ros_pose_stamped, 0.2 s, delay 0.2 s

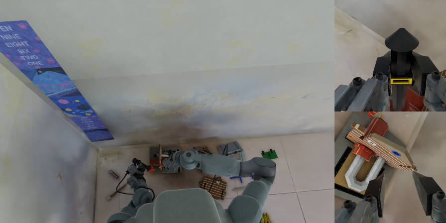R 378 28 212, 32 39 -86, 72 49 49, 36. L 350 215 230, 76 17 -62, 46 -82 34, 22. Camera 64 36 1572, 41 -3 -91, -8 -100 -1
right_pose: {position: {x: 0.3784, y: 0.0284, z: 0.2116}, orientation: {x: 0.436, y: 0.862, z: 0.254, w: 0.057}}
right_gripper: {position: 0.0356}
left_pose: {position: {x: 0.3502, y: 0.2146, z: 0.2298}, orientation: {x: 0.851, y: 0.296, z: 0.431, w: 0.050}}
left_gripper: {position: 0.0219}

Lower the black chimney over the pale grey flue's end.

right_pose: {position: {x: 0.3773, y: 0.0294, z: 0.2116}, orientation: {x: 0.438, y: 0.860, z: 0.255, w: 0.054}}
right_gripper: {position: 0.0362}
left_pose: {position: {x: 0.3851, y: 0.1994, z: 0.2521}, orientation: {x: 0.848, y: 0.220, z: 0.480, w: 0.047}}
left_gripper: {position: 0.0000}
